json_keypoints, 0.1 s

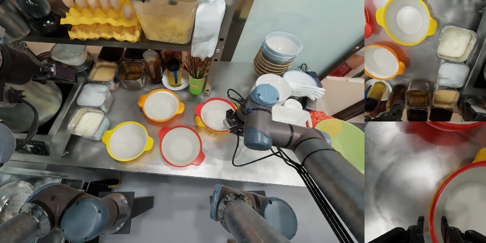R 361 -242 102, 8 3 -100, 89 44 8, 28. L 380 362 426, 48 -1 -88, 0 100 -1, 87. Camera 74 3 769, 44 -1 -90, -1 -100 0
{"right": {"points": [351.3, -245.8, 221.8, 339.5, -252.8, 100.2, 382.3, -231.7, 104.3]}, "left": {"points": [322.4, 362.9, 531.1, 380.2, 415.4, 425.5, 380.4, 308.5, 426.6]}}

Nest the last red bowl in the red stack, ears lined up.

{"right": {"points": [350.3, -245.8, 214.7, 338.3, -252.5, 93.1, 381.1, -231.5, 97.1]}, "left": {"points": [322.4, 362.9, 531.2, 380.2, 415.5, 425.5, 380.4, 308.5, 426.6]}}
